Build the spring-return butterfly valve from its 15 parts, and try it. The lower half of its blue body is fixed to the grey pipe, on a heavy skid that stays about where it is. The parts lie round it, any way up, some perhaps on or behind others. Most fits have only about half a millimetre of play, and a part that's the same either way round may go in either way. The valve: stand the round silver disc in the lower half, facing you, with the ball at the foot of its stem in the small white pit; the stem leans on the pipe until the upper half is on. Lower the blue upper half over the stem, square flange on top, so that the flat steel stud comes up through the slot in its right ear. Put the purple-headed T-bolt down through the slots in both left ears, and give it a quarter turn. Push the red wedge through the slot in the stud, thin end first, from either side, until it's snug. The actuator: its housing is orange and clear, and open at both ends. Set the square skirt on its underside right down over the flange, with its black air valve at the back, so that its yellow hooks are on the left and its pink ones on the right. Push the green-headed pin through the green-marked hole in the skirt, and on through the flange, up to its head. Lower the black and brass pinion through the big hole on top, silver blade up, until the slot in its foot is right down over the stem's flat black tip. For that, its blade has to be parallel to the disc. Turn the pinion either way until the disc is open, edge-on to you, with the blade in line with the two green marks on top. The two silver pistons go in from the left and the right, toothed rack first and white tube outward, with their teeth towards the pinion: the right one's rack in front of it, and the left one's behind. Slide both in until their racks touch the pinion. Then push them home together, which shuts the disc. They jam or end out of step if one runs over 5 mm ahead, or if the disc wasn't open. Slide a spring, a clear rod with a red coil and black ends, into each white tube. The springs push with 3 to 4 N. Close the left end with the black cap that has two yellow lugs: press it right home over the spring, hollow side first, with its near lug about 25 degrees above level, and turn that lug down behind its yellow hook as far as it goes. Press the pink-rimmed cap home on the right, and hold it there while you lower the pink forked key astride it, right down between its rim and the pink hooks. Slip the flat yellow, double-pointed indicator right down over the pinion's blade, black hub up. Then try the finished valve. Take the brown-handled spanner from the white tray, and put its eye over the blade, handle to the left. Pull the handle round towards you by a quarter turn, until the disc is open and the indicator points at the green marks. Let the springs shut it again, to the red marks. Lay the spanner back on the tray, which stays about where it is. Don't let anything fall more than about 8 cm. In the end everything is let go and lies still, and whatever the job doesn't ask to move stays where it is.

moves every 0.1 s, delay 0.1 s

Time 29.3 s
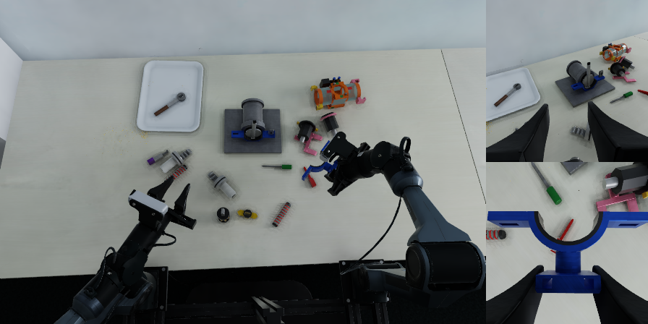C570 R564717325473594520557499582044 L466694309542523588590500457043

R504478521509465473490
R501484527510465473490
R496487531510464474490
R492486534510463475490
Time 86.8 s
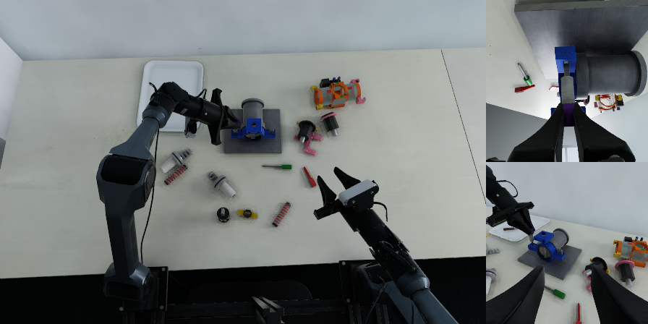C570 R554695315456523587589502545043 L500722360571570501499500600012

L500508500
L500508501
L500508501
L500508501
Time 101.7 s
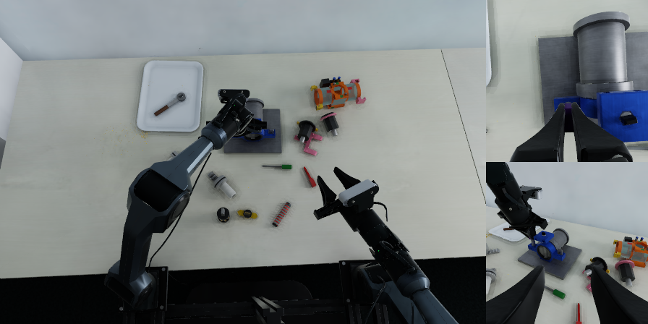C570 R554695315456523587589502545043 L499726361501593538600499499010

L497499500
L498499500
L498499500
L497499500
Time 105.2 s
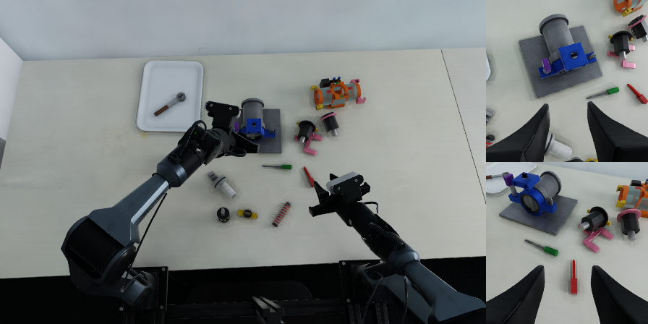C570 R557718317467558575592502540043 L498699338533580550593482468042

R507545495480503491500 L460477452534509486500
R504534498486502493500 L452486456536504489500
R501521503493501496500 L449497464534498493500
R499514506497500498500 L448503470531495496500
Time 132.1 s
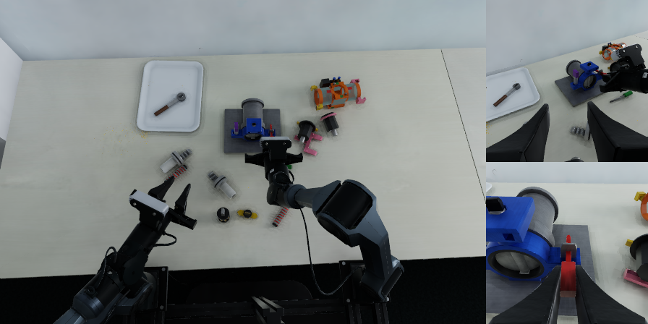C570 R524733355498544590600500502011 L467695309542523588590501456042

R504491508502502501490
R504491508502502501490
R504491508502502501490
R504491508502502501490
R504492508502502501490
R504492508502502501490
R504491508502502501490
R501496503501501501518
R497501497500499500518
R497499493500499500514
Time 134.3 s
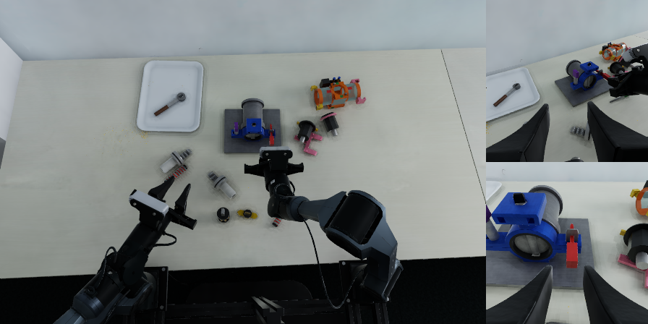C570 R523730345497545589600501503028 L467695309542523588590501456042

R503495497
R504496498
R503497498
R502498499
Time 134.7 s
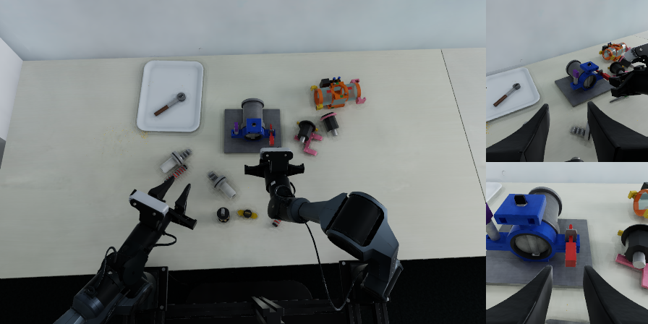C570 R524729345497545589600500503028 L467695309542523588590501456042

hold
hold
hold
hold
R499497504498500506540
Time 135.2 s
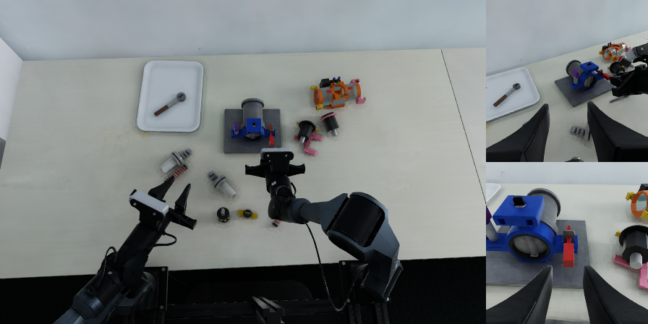C570 R524728344498544590600500503028 L467695309542523588590501456042

R498493508497500512540
R496488513494500521540
R495484517492500528522
R498477519489500535509
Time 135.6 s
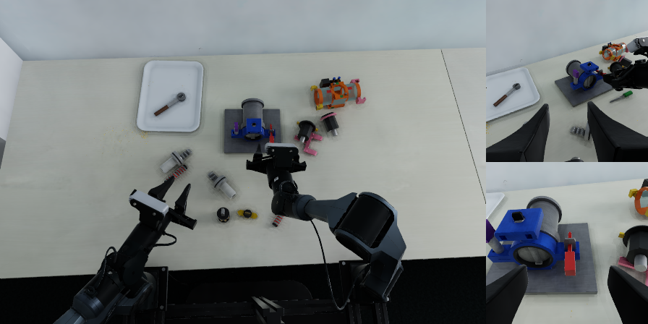C570 R524725347493547588599514501079 L467695309542523588590501456042

R501471520487501539500
R514467517483504539500
R526466514480506536500
R544471509478513529500
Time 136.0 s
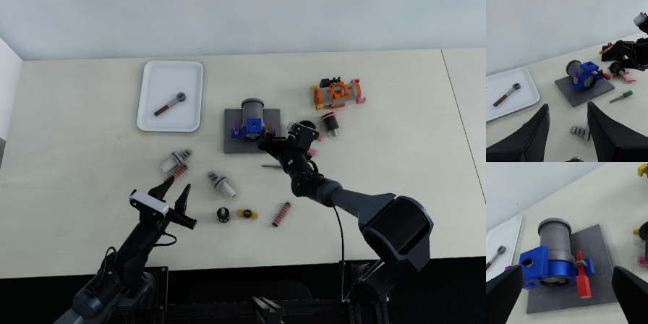C570 R527716353476554581584553491083 L467695309542523588590501456042

R557476507477518523500
R566486515477524516500
R570493524477528512500
R567505538480530508500
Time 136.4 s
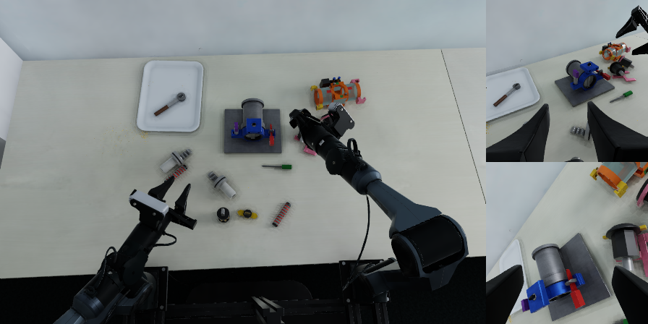C570 R546708358477566572562567459083 L467695309542523588590501456042

R564515549482530503500
R562526553485528501500
R560532553486527501500
R559533546488525500500
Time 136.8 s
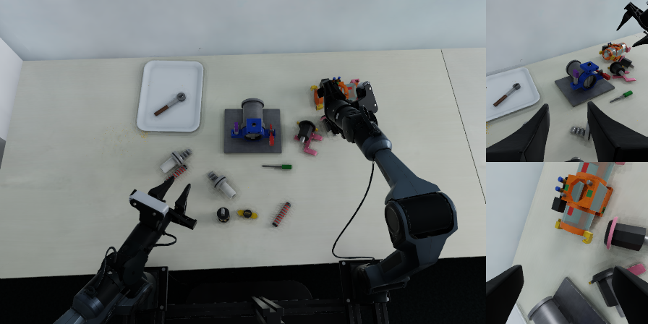C570 R565711375495577564540560431083 L467695309542523588590501456042

R559532540490524499500
R553529530492521498500
R547525524494518498500
R533522517495512498500
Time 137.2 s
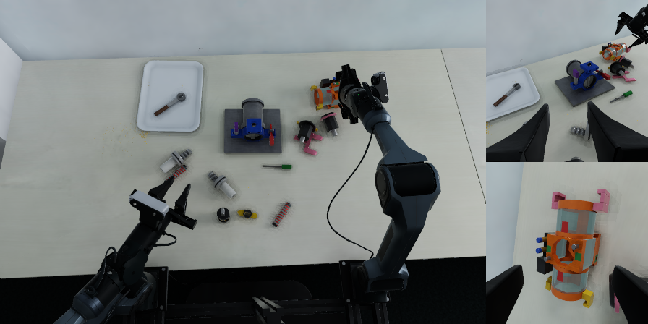C570 R581721389510582556522553418083 L467695309542523588590501456042

R521520512497506499500
R513514506498503499500
R509508503
R507502503
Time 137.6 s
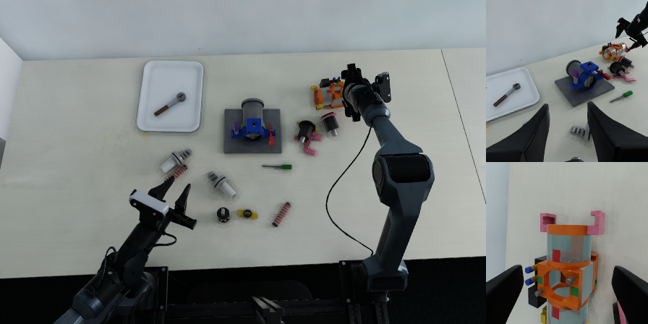C570 R586727392514584552517550415083 L467695309542523588590501456042

R507500503
R507500502
R507501502
R506501501
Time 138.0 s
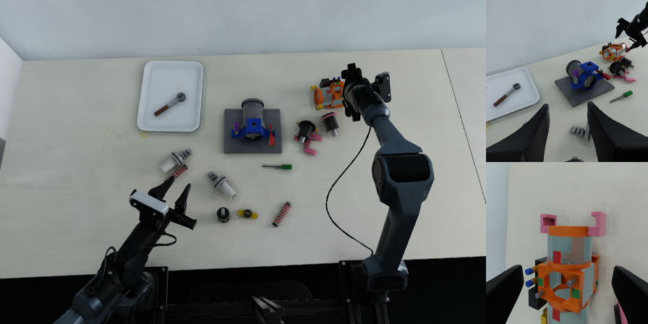C570 R586727393514584553516550415083 L467695309542523588590501456042

R504501500
R502501499
hold
hold
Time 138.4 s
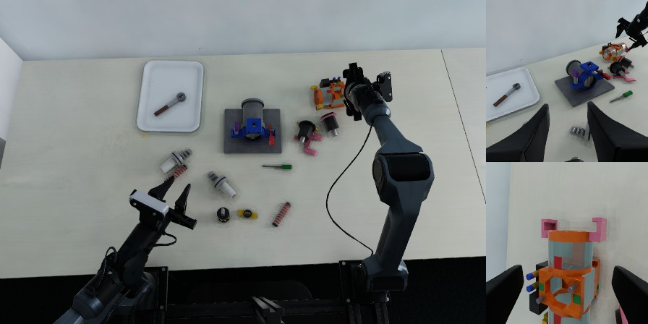C570 R587727393515584553516551415083 L467695309542523588590501456042

R502510504
R503518508
R503520509
R503517510
R502511511
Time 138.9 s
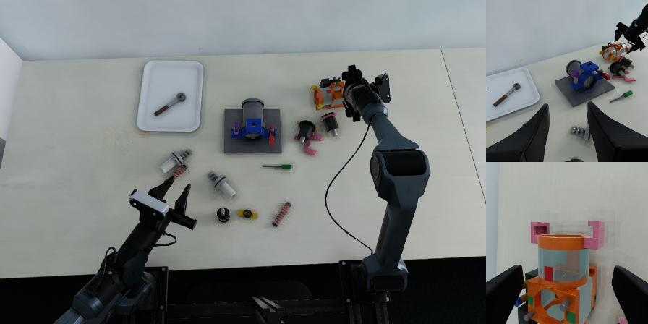C570 R588733395516585550516548414083 L467695309542523588590501456042

R501507511
R500506510
R500505509502499499500
R500505508
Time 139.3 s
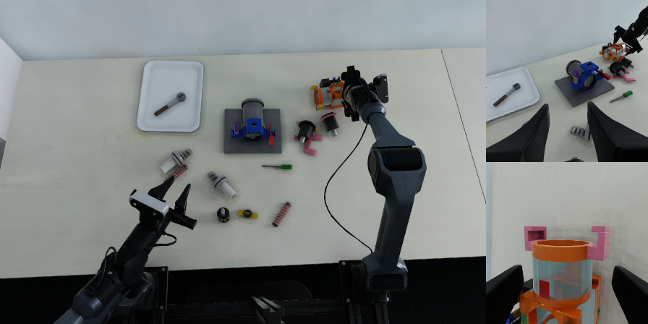C570 R589737397516585550515548414083 L467695309542523588590501456042

R500504507
R500504508
R499503507
R499501505
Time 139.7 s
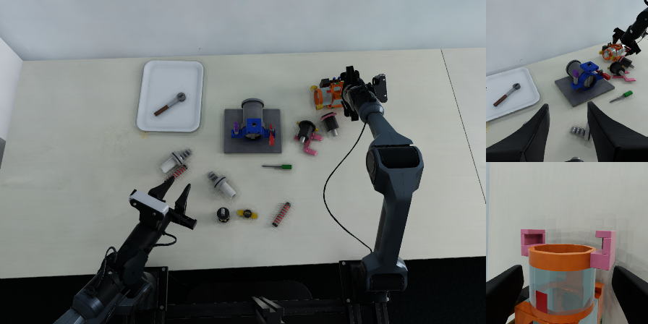C570 R589739399517585550516548414083 L467695309542523588590501456042

R499499504
R499498503
R499497503
R499497503
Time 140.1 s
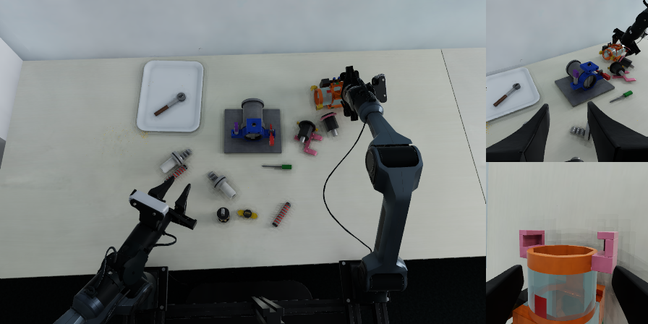C570 R589740399517585551516548414083 L467695309542523588590501456042

R499498502
R499499501
hold
hold
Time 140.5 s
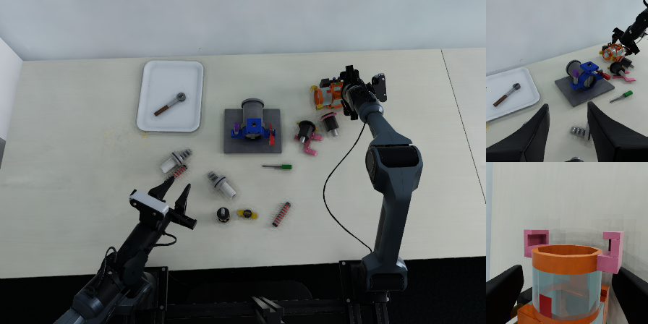C570 R589740400516584552516550415083 L467695309542523588590501456042

hold
R500500500499499500460
R500500500499499500460
R500501499499500500460
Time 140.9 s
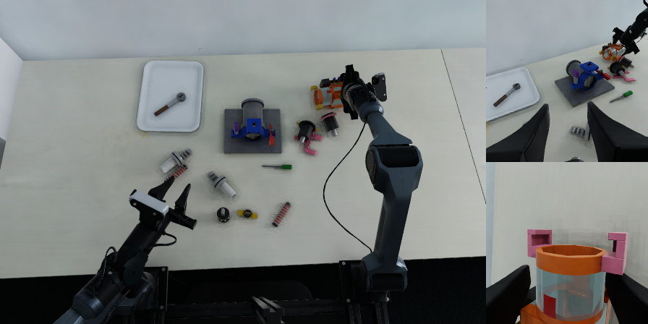C570 R589739400516583553517550415067 L467695309542523588590501456042

R500502497499501501460
R500502498499501501460
R500502498499500501460
R500502498
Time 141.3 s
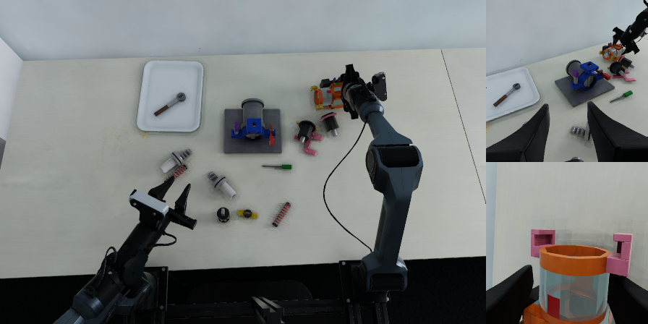C570 R589739401516583553517550415065 L467695309542523588590501456042

R500502498
R500501498
R500501498
R500502498
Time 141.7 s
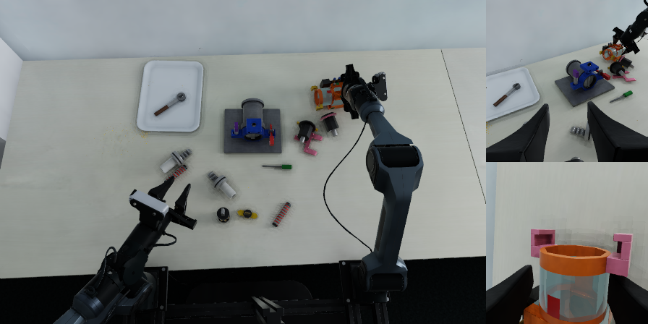C570 R589739400515584553517550415065 L467695309542523588590501456042

R500501498
R500501498
R500501498
hold
hold
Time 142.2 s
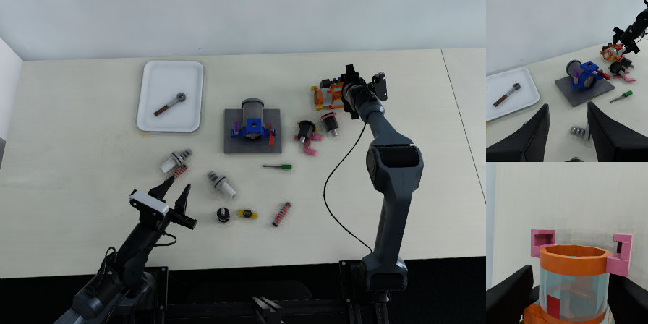C570 R589739400515584553517550415065 L467695309542523588590501456042

hold
R500501500500500500520
R500500500500499500520
R500500500500499500517
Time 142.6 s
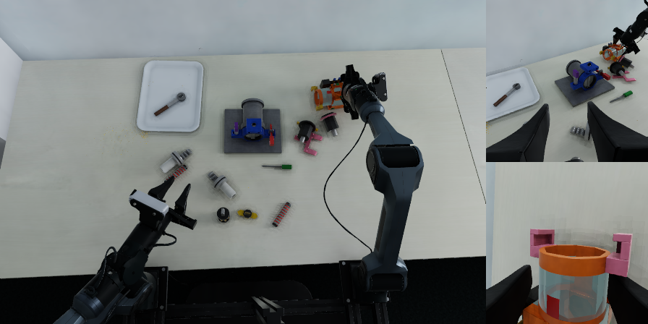C570 R589739400515584552517550415075 L467695309542523588590501456042

R500496503
R496484497
R492474489
R490465483
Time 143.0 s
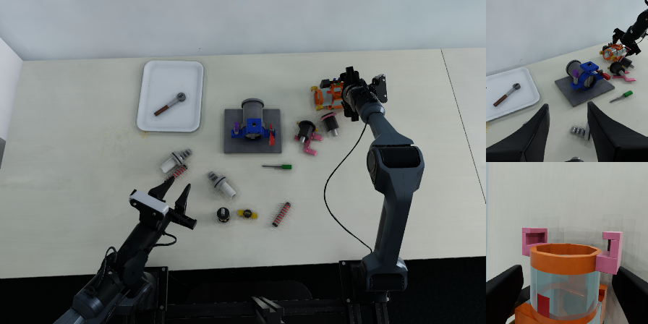C570 R589739398515585551517549414084 L467695309542523588590501456042

R489461482
R491473488
R493486495
R495495499
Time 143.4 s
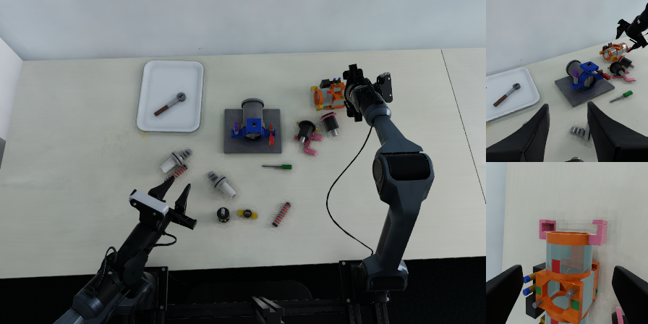C570 R588729393515584552517550415084 L467695309542523588590501456042

R496498500
R496498500
R496497501
R497497501
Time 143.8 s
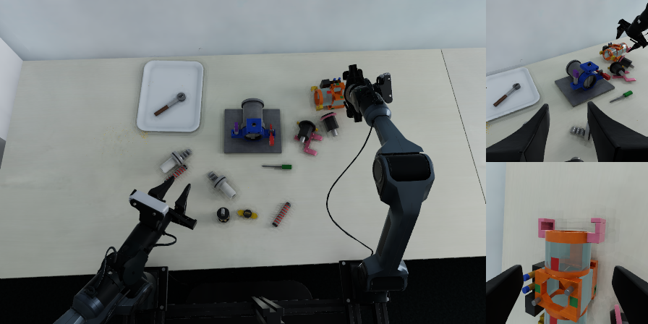C570 R587729392515584552517549415084 L467695309542523588590501456042

R498497501
R499497501
hold
hold
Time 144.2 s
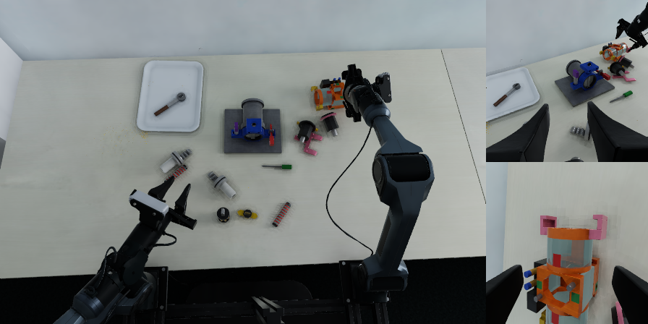C570 R586728392514584552517550415084 L467695309542523588590501456042

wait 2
R504509505500502500500
R508516509500503500500
R509519511500503500500
R509519512
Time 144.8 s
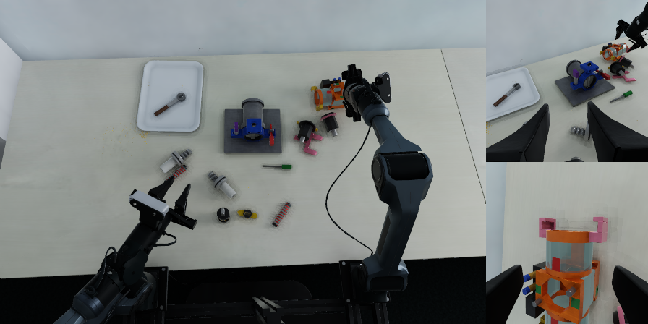C570 R587730393516584552516549414084 L467695309542523588590501456042

R508516512
R507512512
R507510511
R506509510
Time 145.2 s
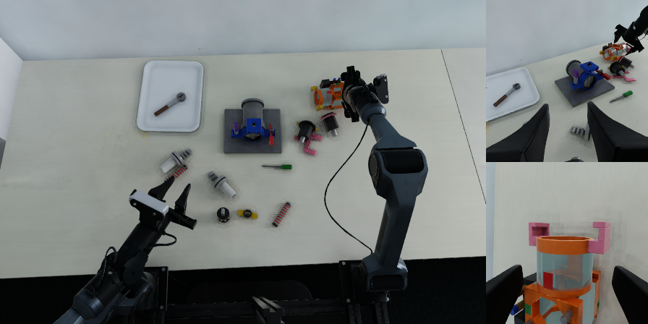C570 R588735396516585551515548414084 L467695309542523588590501456042

R506508509
R506508509
R506508509
R506506508
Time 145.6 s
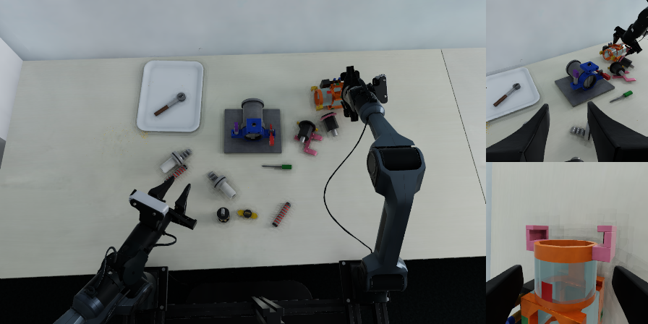C570 R589738397516585551515549414084 L467695309542523588590501456042

R505505506
R505503505
R504502505
R504501504
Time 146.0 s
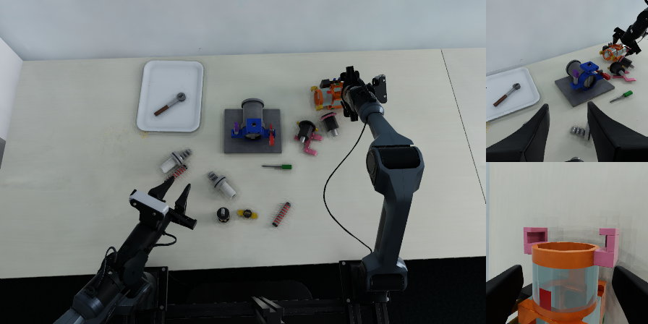C570 R589739398516585551515549414084 L467695309542523588590501456042

R504501504
R504501503
R502501502
hold
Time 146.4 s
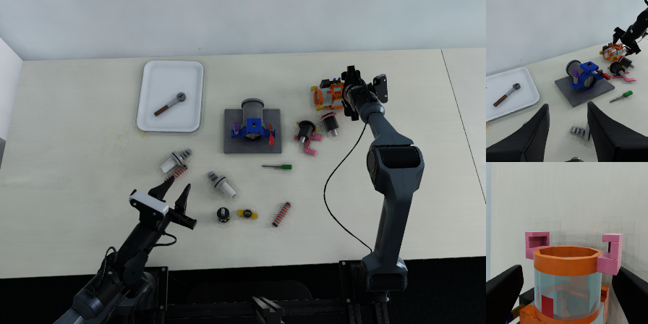C570 R590739399516584551515549414084 L467695309542523588590501456042

hold
hold
hold
R500500500500500499460
R500500500500500499460
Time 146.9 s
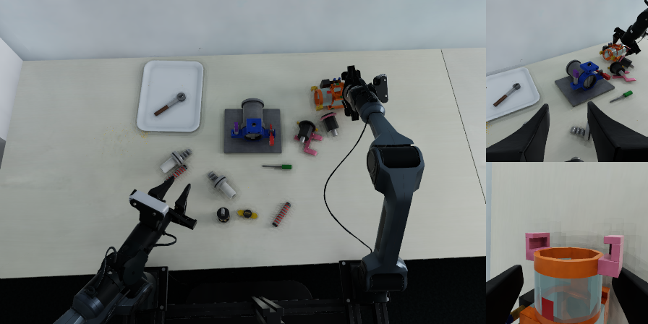C570 R590739399516584552515550414077 L467695309542523588590501456042

R500500500500500500460
R499500500500500500460
R499500500500500500460
R499500500500500500460
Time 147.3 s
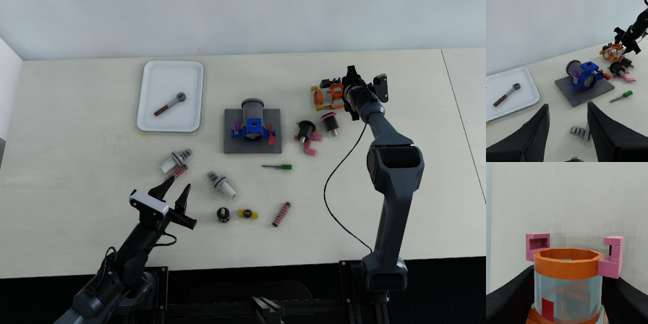C570 R590739399517584552515550415056 L467695309542523588590501456042

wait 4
R499489499 L490500505500495500500
R500479499 L479500510500490500500
R490466490500498500490 L461501515500482500500
R480454482500496500490 L449501518500476501500
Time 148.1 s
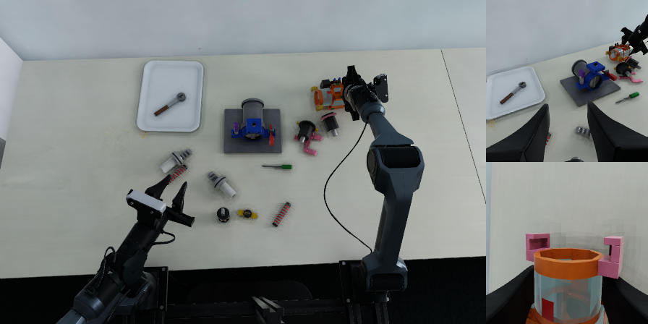C570 R590739398517585550516548414056 L463695311536523590593501462042

R467444470502494501490 L435501515500470501500
R459441461504492501490 L425501512500467501500
R455446451504491501490 L419501504500464501500
R456453445503490502490 L417500496500463501500
